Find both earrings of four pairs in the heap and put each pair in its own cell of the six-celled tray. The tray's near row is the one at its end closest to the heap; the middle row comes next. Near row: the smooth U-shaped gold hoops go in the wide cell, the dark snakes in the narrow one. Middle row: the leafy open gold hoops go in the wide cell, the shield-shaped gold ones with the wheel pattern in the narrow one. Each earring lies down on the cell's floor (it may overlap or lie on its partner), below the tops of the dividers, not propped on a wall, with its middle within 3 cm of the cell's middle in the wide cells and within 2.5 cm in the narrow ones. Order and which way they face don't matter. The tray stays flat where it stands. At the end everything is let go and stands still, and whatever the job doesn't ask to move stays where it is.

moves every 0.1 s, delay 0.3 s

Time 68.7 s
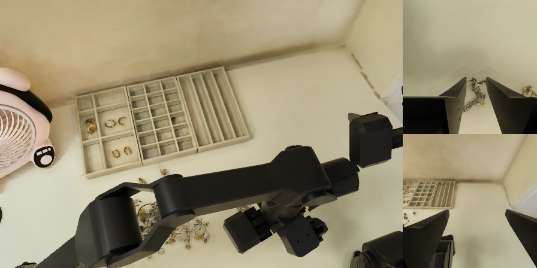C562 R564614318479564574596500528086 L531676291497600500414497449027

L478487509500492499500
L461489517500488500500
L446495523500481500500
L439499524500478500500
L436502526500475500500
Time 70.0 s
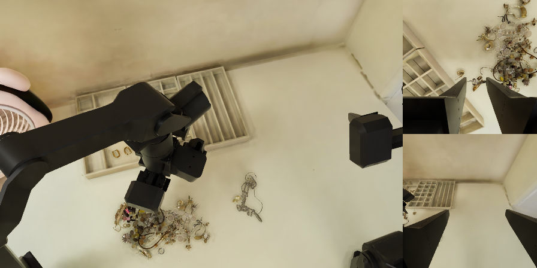C562 R564614318479564574596500528086 L475670314498600499476499403027

L436500526500478500500
L449512521500483500500
L462522516500488500500
L482527508499494500500
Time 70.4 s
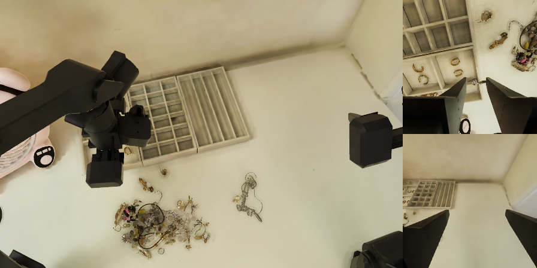C562 R564614318479564574596500528086 L447669326499600499516499401027

L494525503
L501518500
L500512500
L500505500
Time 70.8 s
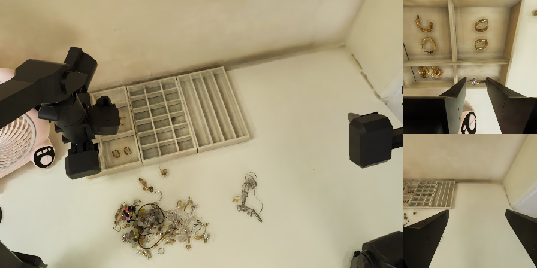C562 R564614318479564574596500528086 L437678330499600498526499403027

L500502499
hold
hold
hold
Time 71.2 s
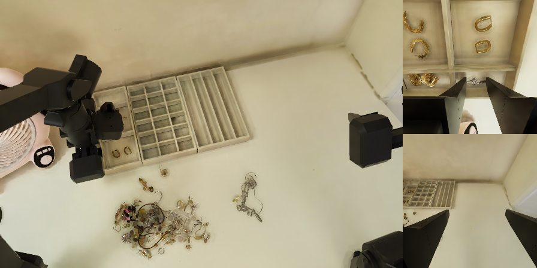C562 R564614318479564574596500528086 L437681330499600498526499403027

hold
L500500500501500500514
L500500500501500500507
L500493500
L499485500500500500495
L506476497500499500500
